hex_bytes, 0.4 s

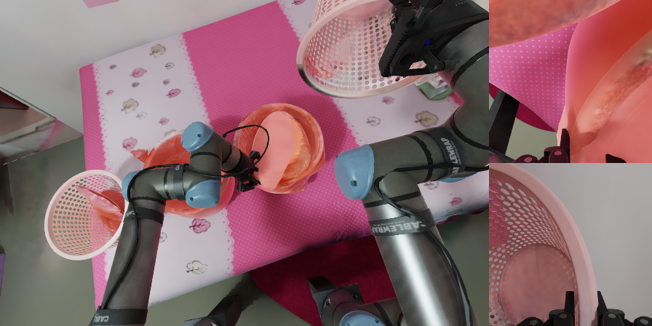R 228 306 410, -20 19 96, 3 -98 19, 19. L -39 743 197, 43 90 -10, 38 -8 92, 25. Camera 988, -12 94 32, 99 12 0

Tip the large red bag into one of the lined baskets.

75A74D9268E47E0886FFF800800800800800800B79
